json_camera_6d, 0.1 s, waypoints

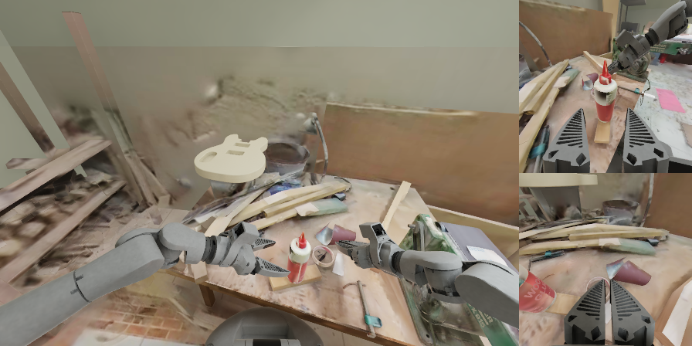R 307 270 722, -24 17 96, 95 -17 27, 11. L 60 270 610, 78 33 54, 33 52 -79, 99. Base. Camera 740, 0 -84 -55
{"right": {"position": [0.307, 0.270, 0.722], "rotation": [-0.214, -0.969, 0.121, 0.947, -0.175, 0.270], "gripper": 0.011}, "left": {"position": [0.060, 0.270, 0.610], "rotation": [0.539, -0.789, -0.295, 0.327, 0.519, -0.790], "gripper": 0.099}, "base": [0.000, 0.000, 0.000]}

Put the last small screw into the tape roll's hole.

{"done": true}
